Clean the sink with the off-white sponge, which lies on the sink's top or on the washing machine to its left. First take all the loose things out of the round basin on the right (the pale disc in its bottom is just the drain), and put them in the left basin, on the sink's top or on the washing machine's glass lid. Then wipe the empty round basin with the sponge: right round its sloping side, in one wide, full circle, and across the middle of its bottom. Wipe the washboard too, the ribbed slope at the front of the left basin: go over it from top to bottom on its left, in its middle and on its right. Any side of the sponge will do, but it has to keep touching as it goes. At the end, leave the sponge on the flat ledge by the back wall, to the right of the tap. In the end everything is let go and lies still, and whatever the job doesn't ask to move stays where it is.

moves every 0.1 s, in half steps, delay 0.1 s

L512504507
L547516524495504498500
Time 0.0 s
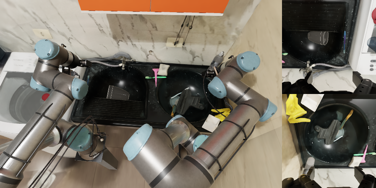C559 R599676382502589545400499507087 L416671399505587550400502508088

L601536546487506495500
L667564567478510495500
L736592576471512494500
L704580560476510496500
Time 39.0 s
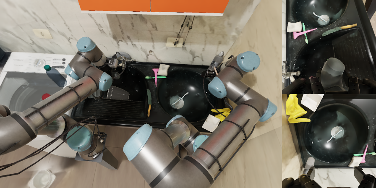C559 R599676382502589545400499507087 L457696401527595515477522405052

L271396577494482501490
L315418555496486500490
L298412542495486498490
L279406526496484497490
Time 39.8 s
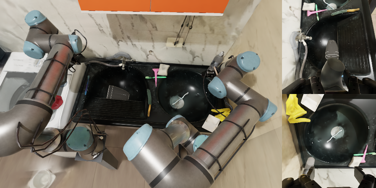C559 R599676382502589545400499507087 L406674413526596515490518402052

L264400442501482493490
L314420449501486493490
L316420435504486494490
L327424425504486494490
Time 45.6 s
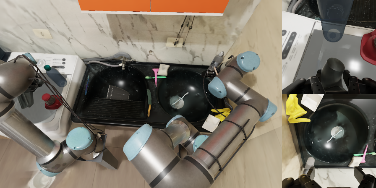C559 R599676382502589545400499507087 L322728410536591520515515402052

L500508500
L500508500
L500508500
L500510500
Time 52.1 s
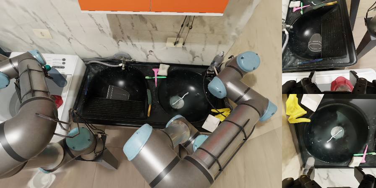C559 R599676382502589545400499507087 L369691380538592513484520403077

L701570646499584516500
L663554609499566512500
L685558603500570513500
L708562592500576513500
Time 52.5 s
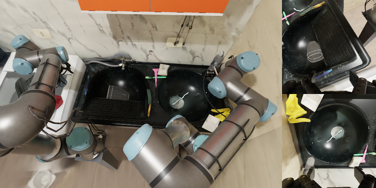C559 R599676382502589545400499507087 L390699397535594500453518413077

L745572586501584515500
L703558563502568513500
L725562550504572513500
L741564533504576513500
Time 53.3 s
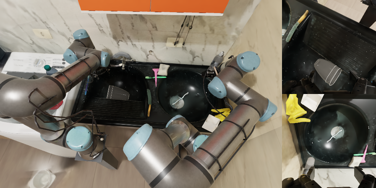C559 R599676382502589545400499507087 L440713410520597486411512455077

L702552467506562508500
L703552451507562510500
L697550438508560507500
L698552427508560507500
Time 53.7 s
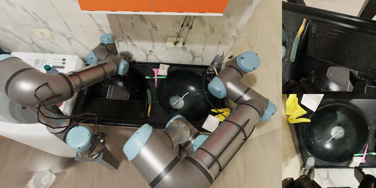C559 R599676382502589545400499507087 L470720406511598484402508485077

L690550420508560507500
L668546420507554505500
L636538428507544505500
L600528444506532504500
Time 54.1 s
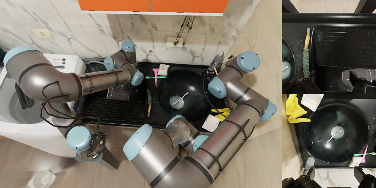C559 R599676382502589545400499507087 L490726398505599485400506506077

L564518462504520503500
L538510477503512501500
L519504488500506500500
L510502493
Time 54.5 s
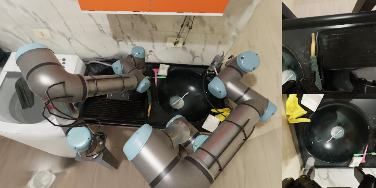C559 R599676382502589545400499507087 L499728393503599486402505517077

L505500497
L504500498
hold
hold
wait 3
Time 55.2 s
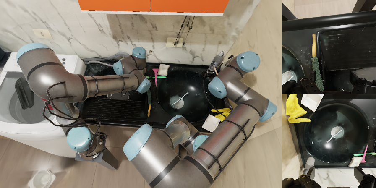C559 R599676382502589545400499507087 L500728392503599486402505518077

hold
L507502505503502501500
L534508519503508501500
L573520540504518500500
L620536563505528497500
L669558584507540496500
L709584598510550497500
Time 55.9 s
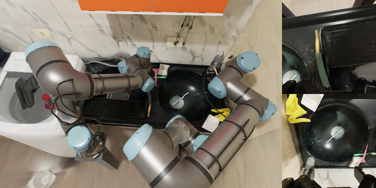C559 R599676382502589545400499507087 L507730396502599487403505524077

L672574578508542498500
L695600580508548498500
L712628578510552497500
L672608560508542498500
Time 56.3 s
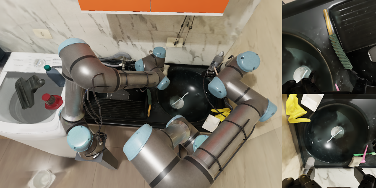C559 R599676382502589545400499507087 L530740407501600490409505542077

L694640558508548498500
L702666552510554497500
L662638538508544498500
L670664532508548498500
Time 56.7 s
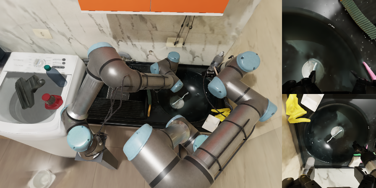C559 R599676382502589545400499507087 L554756414500600494420504560077

L665680523508548498500
L664696515508550498500
L624656508506540499500
L610650502506536499500
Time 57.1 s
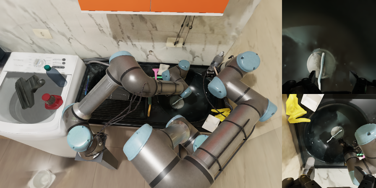C559 R599676382502589545400499507087 L574776418500600497434502575077

L588630497504530500500
L567604496504524500500
L545574496503518501500
L526546498503510501500
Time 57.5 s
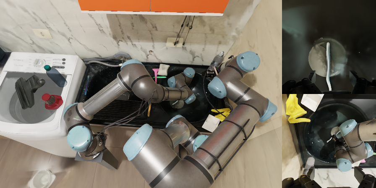C559 R599676382502589545400499507087 L585792418500600499444501583077

L513524498502506499500
L506512499
L504506500
hold
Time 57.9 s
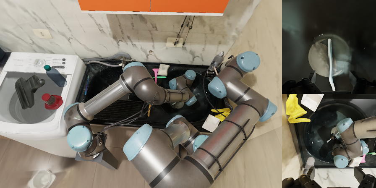C559 R599676382502589545400499507087 L588796417500600500447500585077

hold
hold
hold
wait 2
L500508500501500502464
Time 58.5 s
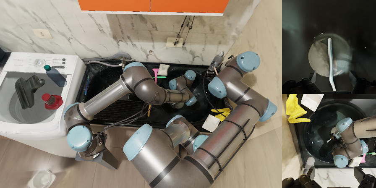C559 R599676382502589545400499507087 L588797417500600500447500585077

L499516498501500502464
L499522498500500500464
L499526498
L499526498500500500476
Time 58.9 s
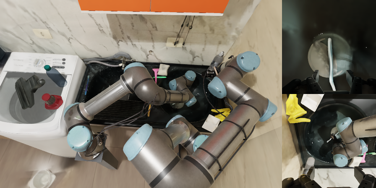C559 R599676382502589545400499507087 L588798417500600500447500585049

L500524500500500500491
L500522500
L500520500
L500518500
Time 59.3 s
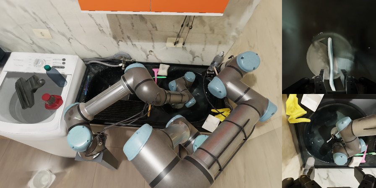C559 R599676382502589545400499507087 L588801417500600500447500585040

L499518498
L501516497
L501514497
L502512499
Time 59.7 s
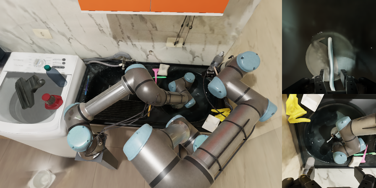C559 R599676382502589545400499507087 L588803417500600500447500585040

L500512500
L500510500
L500510500
L500510500
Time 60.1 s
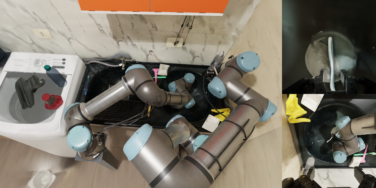C559 R599676382502589545400499507087 L588804417500600500447500585040

L500508500
L500508500
L500508500
L500508500
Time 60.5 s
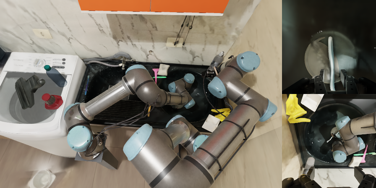C559 R599676382502589545400499507087 L588805417500600500447500585040

L500508500
L500510500
L500508500
L500506500
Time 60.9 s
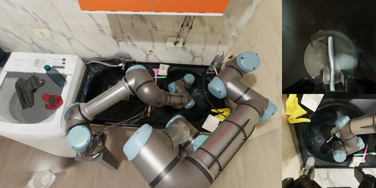C559 R599676382502589545400499507087 L588806417500600500447500585040

L500504500
hold
hold
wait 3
L500500500500500500460
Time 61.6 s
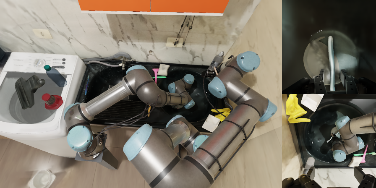C559 R599676382502589545400499507087 L588807417500600500447500585040

L500500500500500500460
L500500500500500500460
hold
L500500500500500500472
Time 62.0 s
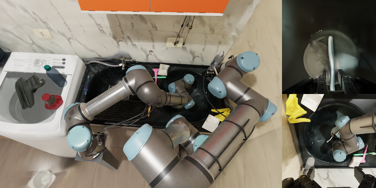C559 R599676382502589545400499507087 L588807417500600500447500585021

L500500500500500500488
L499500498500500500488
L499500498500500500488
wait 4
L497488499
L497476499
L496464500
L498454501
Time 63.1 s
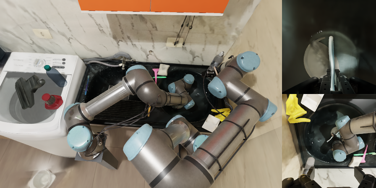C559 R599676382502589545400499507087 L588807417500600500447500585013

L496448502
L496446502
L496446502
L496446502
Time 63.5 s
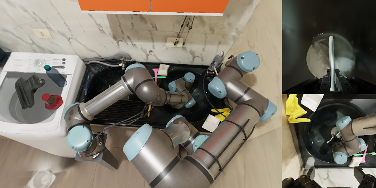C559 R599676382502589545400499507087 L587801417500600500447500585013

L497456504
L497468504
L497478504
L497486504
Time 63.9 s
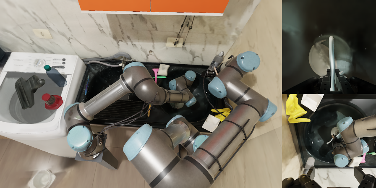C559 R599676382502589545400499507087 L587796417500600500447500585013

L499492503
L499494503
L499496503
L499496503
L499496503
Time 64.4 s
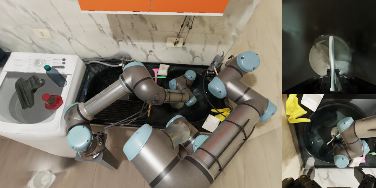C559 R599676382502589545400499507087 L587795417500600500447500585013

hold
hold
hold
hold
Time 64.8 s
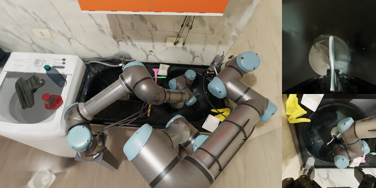C559 R599676382502589545400499507087 L587795417500600500447500585013

hold
L498496496498498501490
L495484489498492501490
L486466476498482501490
L474442461497470499490
L461418443497458499490
L448398425497448499490
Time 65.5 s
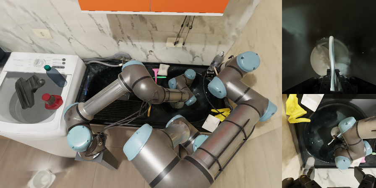C559 R599676382502589545400499507087 L585791415499600500442500581012

L432382411497438499490
L414372398496430500490
L395368387496424500490
L378368379494418501490
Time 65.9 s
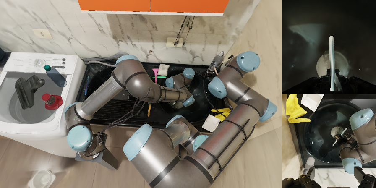C559 R599676382502589545400499507087 L577778405500600498424501565012

L364372373495416503490
L352382372495416503490
L344394374495416503490
L341408377495420503490
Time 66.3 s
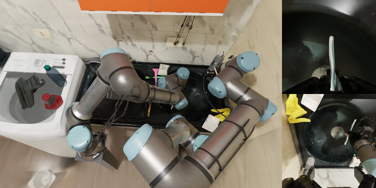C559 R599676382502589545400499507087 L562762391500600496406501535012

L346422386495426503490
L356436397495432503490
L369450411496442502490
L393464428496452502490
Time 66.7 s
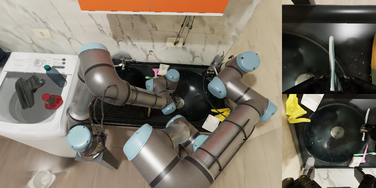C559 R599676382502589545400499507087 L543752377500600494400501504012

L421476448496466502490
L449486465498478501490
L471494478498488501490
L486498489500494500490
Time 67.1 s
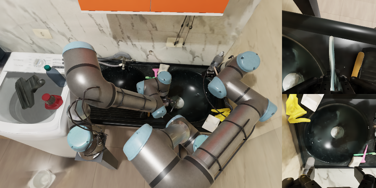C559 R599676382502589545400499507087 L532748370501600493401500487012

L495500494
L498500496
hold
hold
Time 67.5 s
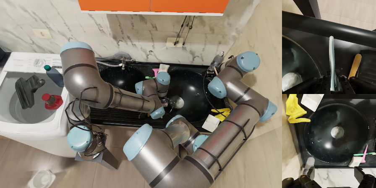C559 R599676382502589545400499507087 L531748369501600493401500485013

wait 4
L500510500
L500518500
L500526500
L500530500
L500532500
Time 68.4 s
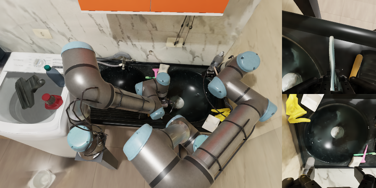C559 R599676382502589545400499507087 L531749369501600493401500485012

L498530501
L497528499
L497526499
L497524499
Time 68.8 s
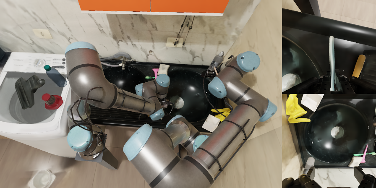C559 R599676382502589545400499507087 L531752369501600493401500485012

L498522501
L500520500
L500518500
L500516500
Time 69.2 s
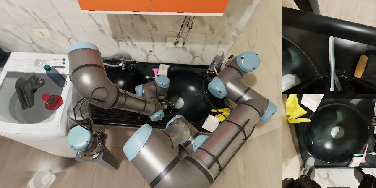C559 R599676382502589545400499507087 L531755369501600493401500485012

L497514499
L497514499
L497512499
L497512499
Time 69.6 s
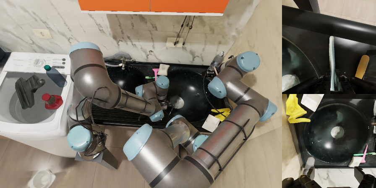C559 R599676382502589545400499507087 L531756369501600493401500485012

L498512501
L500512500
L500510500
L500510500
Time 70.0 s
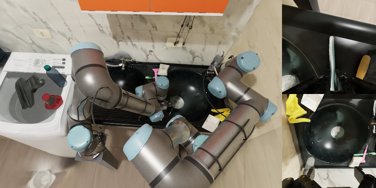C559 R599676382502589545400499507087 L531758369501600493401500485012

L498510501
L497510499
L497510499
L497510499
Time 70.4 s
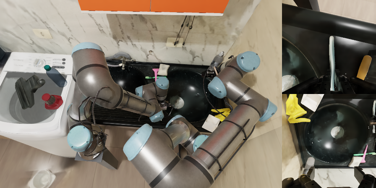C559 R599676382502589545400499507087 L531758369501600493401500485012

L498510501
L500508500
L500506500
hold
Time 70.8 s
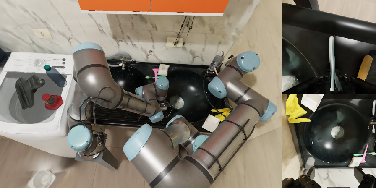C559 R599676382502589545400499507087 L531759369501600493401500485012

hold
hold
hold
L500500500500500500540
L500498500500500500540
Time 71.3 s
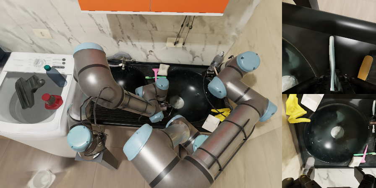C559 R599676382502589545400499507087 L531760369501600493401500485012

L504486503500500500540
L506474504500500500540
L509462505500500500540
L510454506500500500540
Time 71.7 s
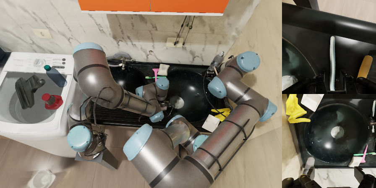C559 R599676382502589545400499507087 L531759369501600493401500486044

L512452507500500500536
L512450507500500500536
L511450508500500500530
L512450510500498500516
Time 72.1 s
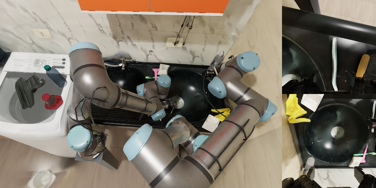C559 R599676382502589545400499507087 L533753370501600493401500486078

L508460507
L505472506
L502482504
L502490504
